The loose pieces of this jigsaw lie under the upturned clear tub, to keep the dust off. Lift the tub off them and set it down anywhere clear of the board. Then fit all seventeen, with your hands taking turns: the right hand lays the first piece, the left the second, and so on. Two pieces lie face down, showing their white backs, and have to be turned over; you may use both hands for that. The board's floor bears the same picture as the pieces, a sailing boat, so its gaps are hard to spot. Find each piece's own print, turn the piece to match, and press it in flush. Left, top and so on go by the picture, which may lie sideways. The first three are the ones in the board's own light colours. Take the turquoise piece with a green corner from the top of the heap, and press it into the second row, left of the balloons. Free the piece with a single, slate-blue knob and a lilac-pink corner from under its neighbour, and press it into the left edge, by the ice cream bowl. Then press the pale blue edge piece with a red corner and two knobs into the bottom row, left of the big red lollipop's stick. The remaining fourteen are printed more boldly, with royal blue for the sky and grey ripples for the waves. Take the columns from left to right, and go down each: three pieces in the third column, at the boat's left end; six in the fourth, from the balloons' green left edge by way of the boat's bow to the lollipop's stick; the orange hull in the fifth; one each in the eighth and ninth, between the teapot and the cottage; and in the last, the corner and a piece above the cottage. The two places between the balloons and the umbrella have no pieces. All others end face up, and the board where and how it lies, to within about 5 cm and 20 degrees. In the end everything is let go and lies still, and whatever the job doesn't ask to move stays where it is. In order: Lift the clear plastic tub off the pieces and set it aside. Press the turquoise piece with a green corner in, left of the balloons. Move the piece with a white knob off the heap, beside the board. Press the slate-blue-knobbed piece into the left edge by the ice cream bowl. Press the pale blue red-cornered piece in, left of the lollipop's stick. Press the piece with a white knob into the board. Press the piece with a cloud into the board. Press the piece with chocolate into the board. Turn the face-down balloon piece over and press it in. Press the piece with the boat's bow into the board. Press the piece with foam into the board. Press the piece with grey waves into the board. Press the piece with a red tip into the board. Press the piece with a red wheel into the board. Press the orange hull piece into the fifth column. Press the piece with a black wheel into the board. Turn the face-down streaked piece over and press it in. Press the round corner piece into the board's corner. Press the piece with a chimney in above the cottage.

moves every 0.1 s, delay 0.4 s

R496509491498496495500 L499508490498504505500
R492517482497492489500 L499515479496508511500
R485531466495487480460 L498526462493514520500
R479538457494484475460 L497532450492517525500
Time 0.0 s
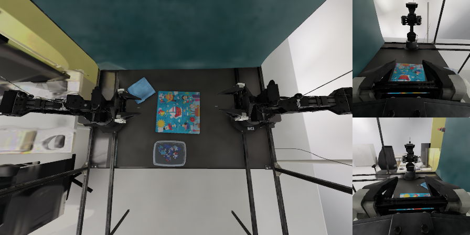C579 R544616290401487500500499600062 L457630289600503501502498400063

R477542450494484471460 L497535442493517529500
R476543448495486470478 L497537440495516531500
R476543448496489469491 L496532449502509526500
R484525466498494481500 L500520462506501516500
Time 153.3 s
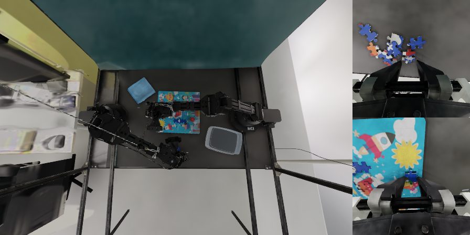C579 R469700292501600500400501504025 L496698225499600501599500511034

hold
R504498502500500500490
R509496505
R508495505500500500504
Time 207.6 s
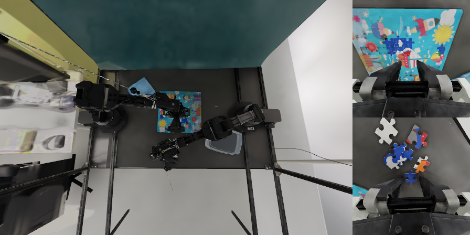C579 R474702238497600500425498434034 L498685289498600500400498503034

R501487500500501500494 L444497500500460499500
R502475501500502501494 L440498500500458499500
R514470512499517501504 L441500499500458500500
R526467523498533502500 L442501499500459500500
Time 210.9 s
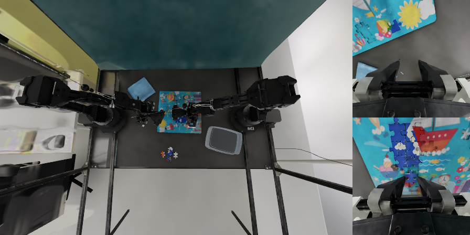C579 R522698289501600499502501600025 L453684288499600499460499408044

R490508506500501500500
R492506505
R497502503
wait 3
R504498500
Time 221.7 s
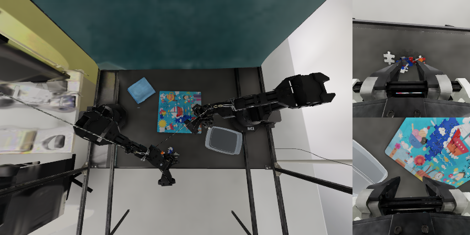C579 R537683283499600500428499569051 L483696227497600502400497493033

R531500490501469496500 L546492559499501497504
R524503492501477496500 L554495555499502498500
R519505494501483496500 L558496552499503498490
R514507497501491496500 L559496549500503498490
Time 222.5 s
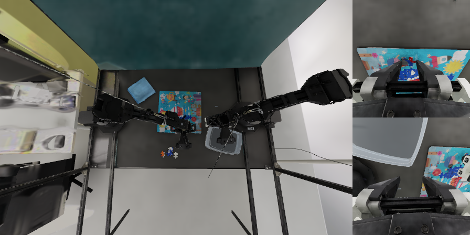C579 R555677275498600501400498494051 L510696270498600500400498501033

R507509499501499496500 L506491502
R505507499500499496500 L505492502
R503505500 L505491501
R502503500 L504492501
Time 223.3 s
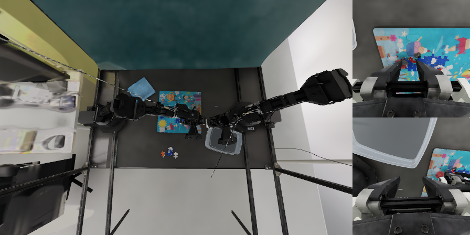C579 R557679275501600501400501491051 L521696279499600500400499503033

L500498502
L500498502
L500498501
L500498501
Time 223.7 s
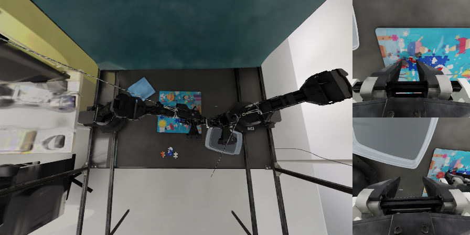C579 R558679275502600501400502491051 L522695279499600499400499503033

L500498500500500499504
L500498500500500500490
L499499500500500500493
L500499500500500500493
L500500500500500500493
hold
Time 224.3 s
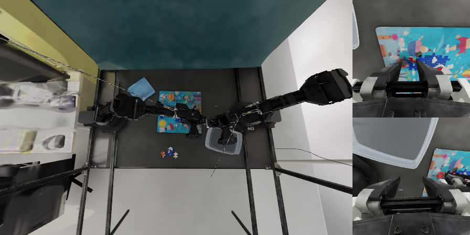C579 R558679275502600501400502491051 L522695280500600499400500503033

hold
R500499498500509501500 L488497502
R500499497500518500500 L476495503
R500499494500531500500 L489497504501501500490
R500499491501540501500 L506502506
R499499489501545501500 L524511511501501500504
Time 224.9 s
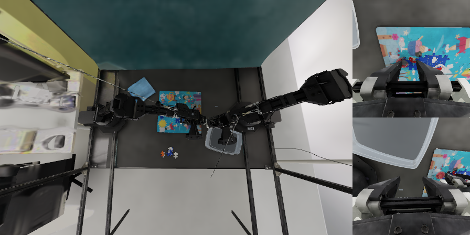C579 R558679275502600501400502493051 L521695280500600499400500503033

R498499489500546501500 L535519516
R497498489500547501500 L529522518501500501490
R496497489500546502500 L520521517
R495497490500540502500 L510515510
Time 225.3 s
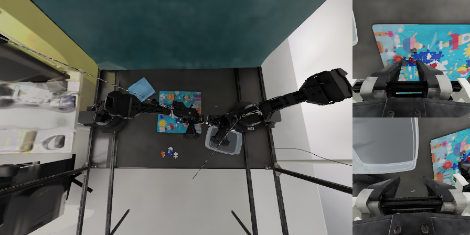C579 R559679273502600501406502535051 L520692281501600500400501504033

R495497490500533502500 L504512503500501502504
R494496492500524502500 L501509500500501501490
R494496493500517503500 L500509499500500501493
R494496495500509502500 L500509498500500501494
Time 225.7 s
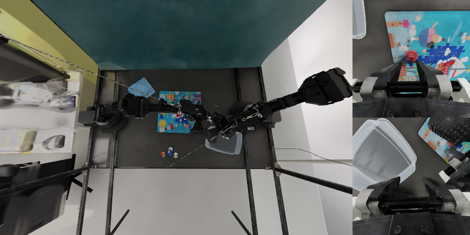C579 R560680271503600502443501582051 L529696287502600500400502504033

R494496496500503502500 L500509498500500501493
R494496497 L499508499
R495496497 L500504499
R495496498 L500503499
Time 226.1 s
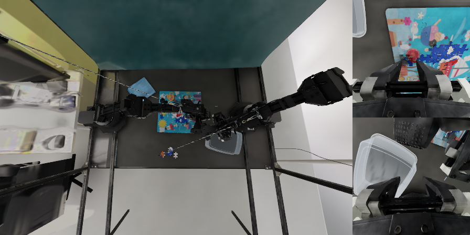C579 R560680269503600502469500595051 L530696287502600500400502504033

R495496498
R496497498
R497498499
hold
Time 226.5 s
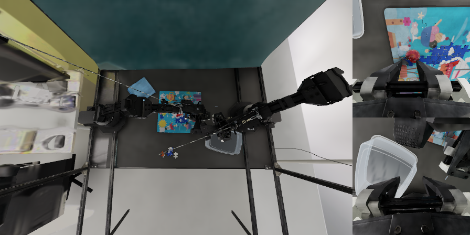C579 R559680269503600502472499596051 L530698287501600500400501504033

hold
hold
L505503502
L509506504500501501490
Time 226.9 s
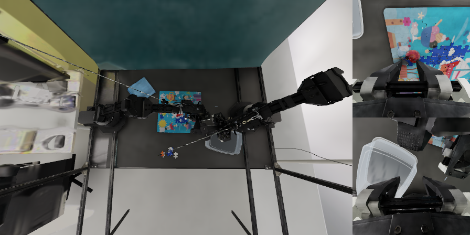C579 R558679268502600502472499596051 L530698287501600500400501504033

L508503503
L504499502
L503497503500500499504
L502498502
L501498502500501499490
L501498502
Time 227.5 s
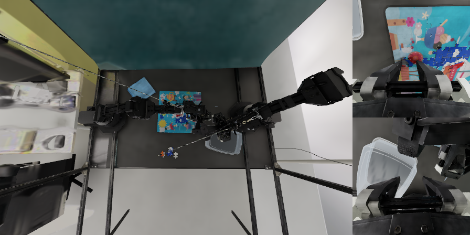C579 R558679268502600502472499596051 L532701287499600500400499505033

L501498502
L501498502500500500504
L500498502500500500490
L500498503500499500493
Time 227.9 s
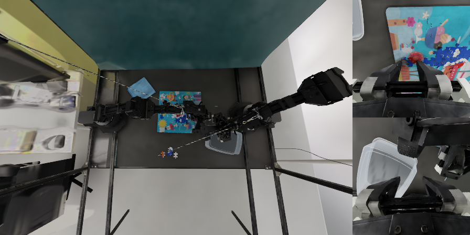C579 R558679268502600502472499596051 L532701287500600500400500505033

L500500502500500500494
L500500500500500500493
hold
hold
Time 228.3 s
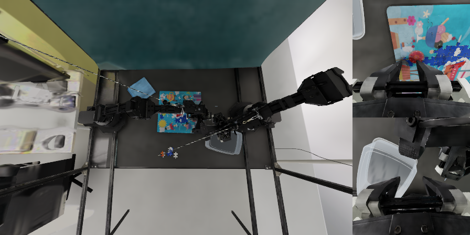C579 R558679268502600502472499596051 L532700288500600500400500505033

hold
L500500496
L500500493
L500500493
L500500495
L500500498
L500500501
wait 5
L500500497
L500500494
L500500495
L500500495
L500500497
L500500501
hold
hold
hold
hold
L500500498
L500500496
L500500496
L500500496
L500500498
L500500501
hold
hold
hold
hold
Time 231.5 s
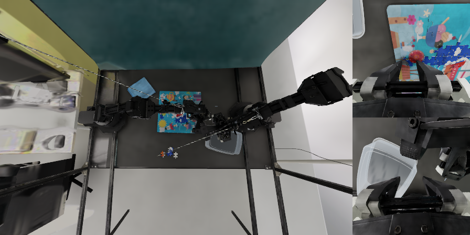C579 R558679268502600502472499596051 L532700288500600500400500505033

L500500499
L500500496
L500500496
L500500496
L500500499
L500500502
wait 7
L500500499
L500500495
L500500496
L500500497
L500500500
L500500503
L500500503
hold
hold
hold
hold
L500500499
L500500497
L500500497
L500500497
L500500501
L500500504
L500500503
L500500502
L500500502
L500500502
L500500502
hold
hold
hold
hold
L500500496
L500500494
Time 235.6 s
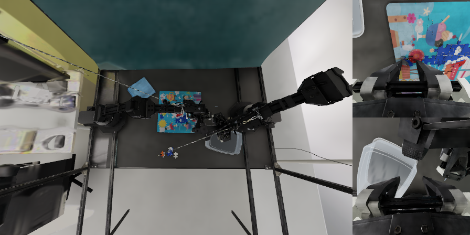C579 R558679268502600502472499596051 L532700289500600500400500505033

L500500494
L500500495
L500500498
L500500502
hold
hold
hold
hold
L500500500500500500514
L500500500500500500509
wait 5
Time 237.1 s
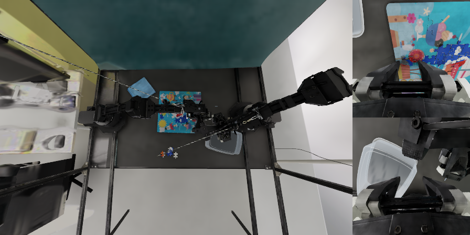C579 R558679268502600502472499596051 L532700289500600500400500505042

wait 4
L500500501
L500499501
hold
L500500501
L500502501
L500502501
L500502500
L499502500
hold
L499502500
L499502500
L499502500
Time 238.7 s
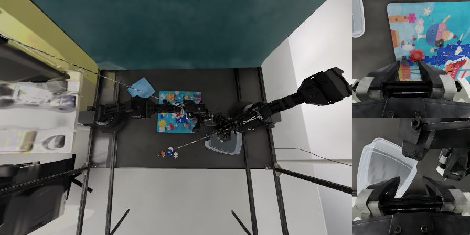C579 R558679268502600502472499596051 L532700289500600500400500505042

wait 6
L500500500500500500484
L500500500500500500484
L500500500500500500491
L500500500500500500493
L500500500500500500493
L500500500500500500493
hold
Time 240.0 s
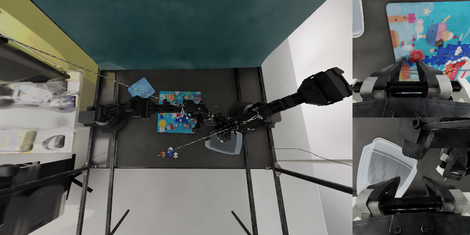C579 R558679268502600502472499596051 L532700289500600500400500505033

hold
L500496500
L500493500
L500494500
L501494500
L503494500
L503494500
L503495500
L503495500
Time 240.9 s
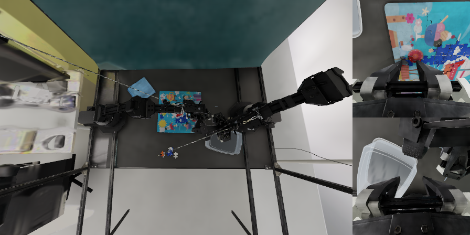C579 R558679268502600502472499596051 L532700289499600500400499505033

L502497500
L501497501
L501498500
L501498500
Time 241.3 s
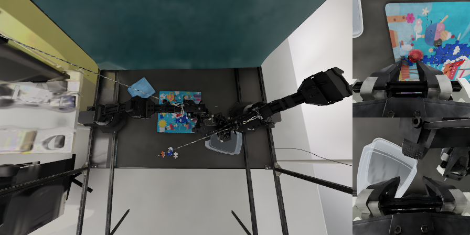C579 R558679268502600502472499596051 L532700289499600500400499505033

hold
hold
hold
L500496500
L500492500
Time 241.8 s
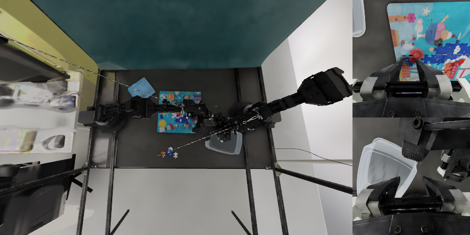C579 R558679268502600502472499596051 L532699289500600500400500505033

L500493500
L500495500
L496498496
L493500493501499499490
L493499494
L496497495500499500504
L502500498
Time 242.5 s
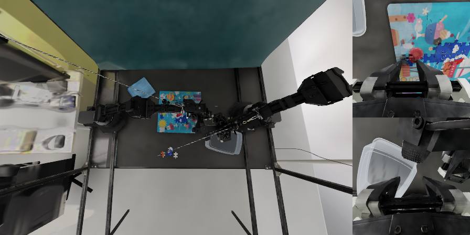C579 R558679268502600502472499596051 L532698289500600500400500505033

L507503500500500500490
L505506499
L501508498500500501504
L499506498
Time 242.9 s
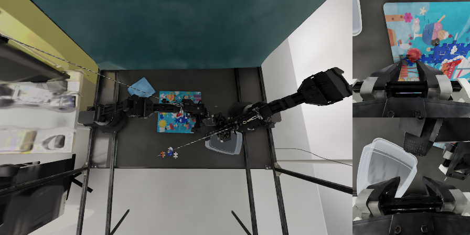C579 R558679268502600502472499596051 L531699289500600501400500504033

L499506498500500501490
L499507498
L499506498500500501504
L499505498
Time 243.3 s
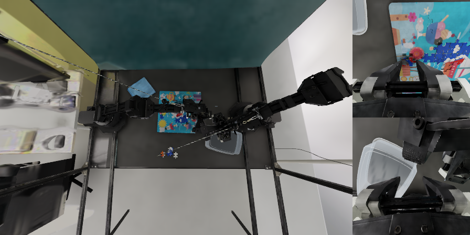C579 R558679268502600502472499596051 L532698289501600501400501504033

L500503498500500501490
L500502499
L499501499500500500504
hold
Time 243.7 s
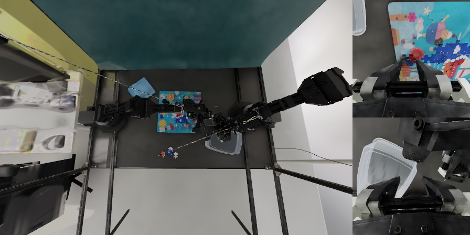C579 R558679268502600502472499596051 L532699289501600501400501504033

L499499499500500500490
L499496499
L500496499500500500504
L500497500
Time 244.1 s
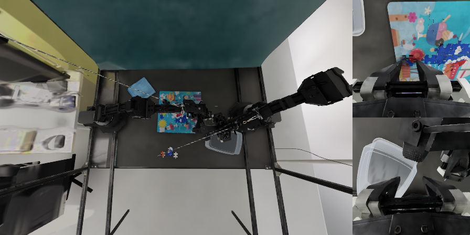C579 R558679268502600502472499596051 L532700289500600501400500504033

L500497500500500500490
L501496499
L501498500
L501498500500500499504
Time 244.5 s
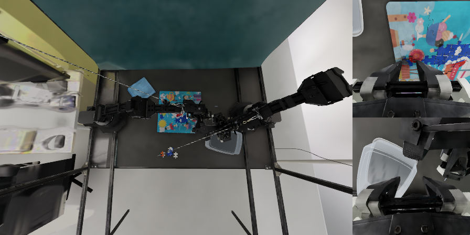C579 R558679268502600502472499596051 L532700289500600501400500504033

L502498500
L501498500500500499490
hold
hold
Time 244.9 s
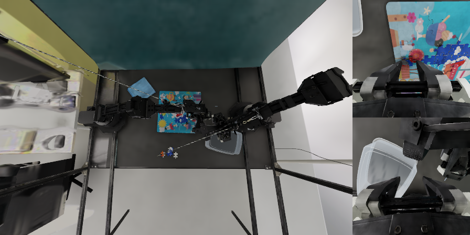C579 R558679268502600502472499596051 L532700289499600501400499504033

L499500500500500500504
hold
L500501500500500500490
hold
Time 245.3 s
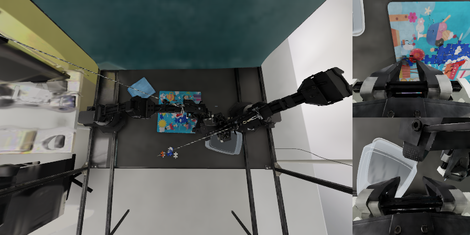C579 R558679268502600502472499596051 L532700289500600501400500504033

L500497500
L500493500500500500504
L496493496
L493495493500500500490
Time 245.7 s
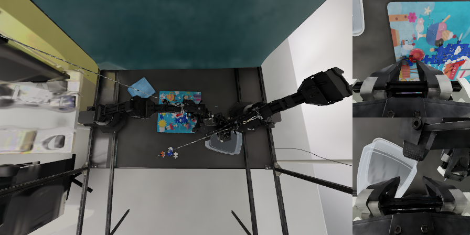C579 R558679268502600502472499596051 L532700289500600501400500504033

L495498493
L497501494
L503505500500500500504
L508507505
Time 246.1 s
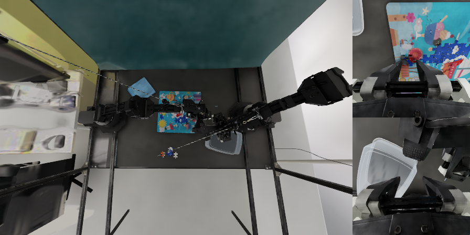C579 R558679268502600502472499596051 L531698289500600501400500504033

L507508505500500500490
L502512504
L500510504
L499511504500500502504
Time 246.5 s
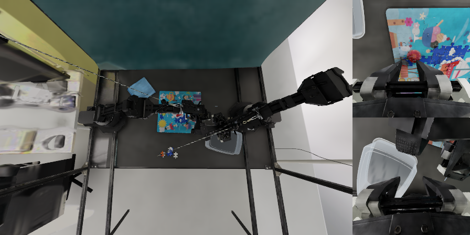C579 R558679268502600502472499596051 L531697287501600501400501504033

L500510504500500502490
L500510504500500502493
L499508503500500501494
L500505503500500500493
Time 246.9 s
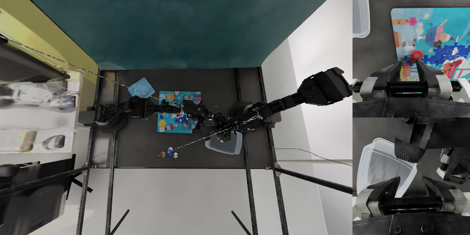C579 R558679268502600502472499596051 L532697287502600501400502504033

L499503503
L498502501
L498501500
hold
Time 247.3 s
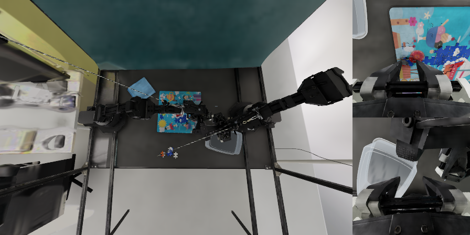C579 R558679268502600502472499596051 L532699287501600501400501504033

hold
L501498499
L501498499
L501498499
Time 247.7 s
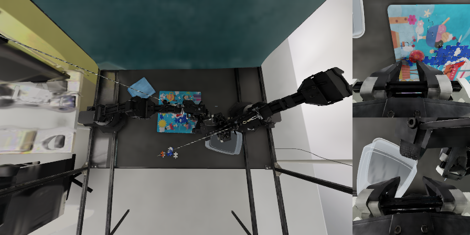C579 R558679268502600502472499596051 L532700288500600501400500504033

L501498499
L501498499
L501498499
L501498500
L501498499
L501498500
L501495500
L501491500
L500493500
L500496500
L497497498
L493497496
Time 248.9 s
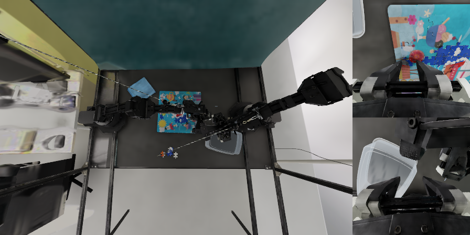C579 R558679268502600502472499596051 L532699288500600501400500504033

L493497496
L496498497
L502502500
L506506502
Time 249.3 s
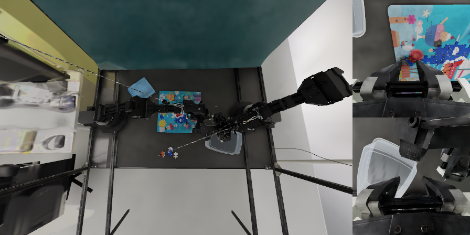C579 R558679268502600502472499596051 L531699288500600501400500504033

L505507502
L501510501
L499508500
L499508500
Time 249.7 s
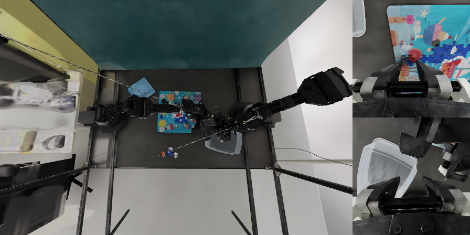C579 R558679268502600502472499596051 L531697288502600501400502504033

L498508500
L499508500
L499506500
L499505500
